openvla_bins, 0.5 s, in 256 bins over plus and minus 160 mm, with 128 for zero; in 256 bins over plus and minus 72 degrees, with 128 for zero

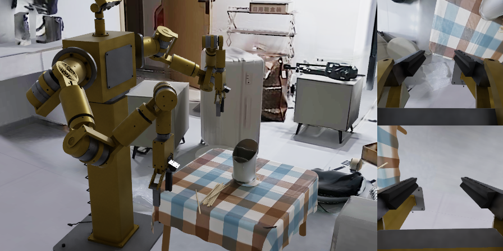R -86 248 1432, -3 94 35, -32 32 -89, 91. L 165 -66 2256, 1 95 31, -29 30 -91, 65. Camera 943, 0 -94 -34

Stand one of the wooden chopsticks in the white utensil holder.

128 128 128 128 128 128 255 121 191 43 127 84 112 189
